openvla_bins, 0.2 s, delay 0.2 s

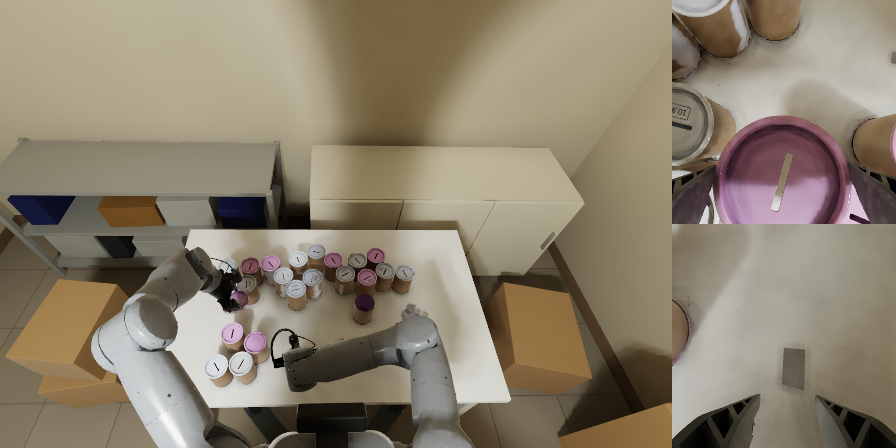R -132 427 1130, -15 21 97, 97 -17 19, 29. L -323 248 1126, 28 51 81, 39 71 -58, 70. Camera 1208, 3 -64 -77

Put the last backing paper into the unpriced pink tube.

128 134 149 128 128 128 93 128 128 128 128 128 128 171
